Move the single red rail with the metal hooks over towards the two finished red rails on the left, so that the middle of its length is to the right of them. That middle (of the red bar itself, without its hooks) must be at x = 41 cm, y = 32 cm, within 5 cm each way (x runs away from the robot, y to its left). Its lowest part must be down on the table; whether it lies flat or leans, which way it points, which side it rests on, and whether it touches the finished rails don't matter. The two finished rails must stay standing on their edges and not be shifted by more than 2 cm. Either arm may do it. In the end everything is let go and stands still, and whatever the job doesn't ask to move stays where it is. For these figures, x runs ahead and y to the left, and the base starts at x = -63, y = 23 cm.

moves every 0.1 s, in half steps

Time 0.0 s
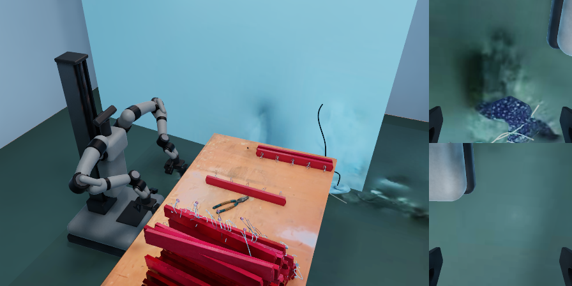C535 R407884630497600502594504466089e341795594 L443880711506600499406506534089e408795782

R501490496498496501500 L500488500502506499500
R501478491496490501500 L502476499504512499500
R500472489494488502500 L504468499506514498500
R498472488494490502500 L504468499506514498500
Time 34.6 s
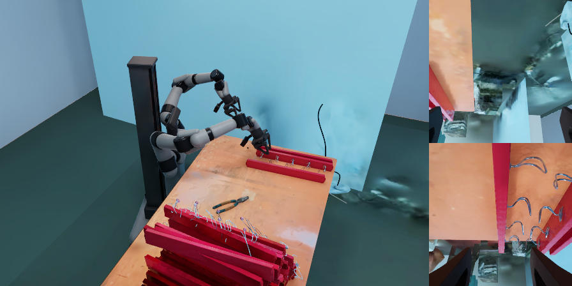C535 R569783636554582480535500594044e465754616 L537780723556581486524500597089e449759778

hold
hold
hold
hold
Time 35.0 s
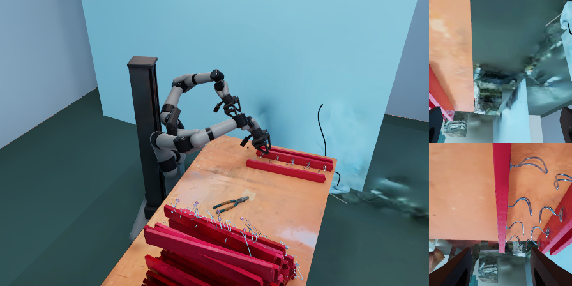C535 R569783636554582480535500594044e465754616 L537780723556581486524500597089e449759778

hold
hold
hold
hold
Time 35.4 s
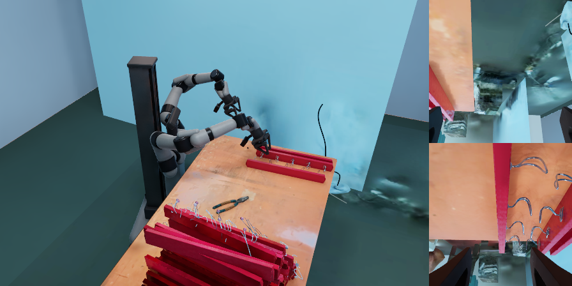C535 R569783636554582480535500594044e465754616 L537780723556581486524500597089e449759778

done
